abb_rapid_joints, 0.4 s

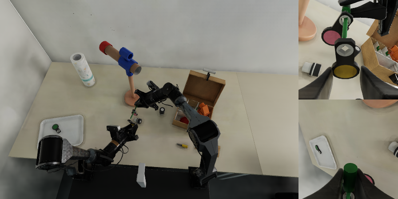R joints 30 110 -85 52 57 15, 329 42 188, -2 72 -69, -21 -68 -70, 15. L joints -77 85 -14 -55 -55 -15, 210 60 152, 81 -48 -34, -24 -80 55, 35. Camera -97 -41 1021, 48 2 -88, 6 -100 1
T_ROB_R: MoveAbsJ [30.3,110.3,-85.0,51.5,57.1,15.3], vmax, fine, tool0;
T_ROB_R: g_MoveTo 14.7;
T_ROB_L: MoveAbsJ [-77.1,85.1,-14.0,-55.2,-54.9,-15.5], vmax, fine, tool0;
T_ROB_L: g_MoveTo 34.9;

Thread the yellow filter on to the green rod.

T_ROB_R: g_MoveTo 0.0;
T_ROB_L: MoveAbsJ [-72.5,86.6,-12.6,-45.9,-56.5,-20.0], vmax, fine, tool0;
T_ROB_L: g_MoveTo 0.0;
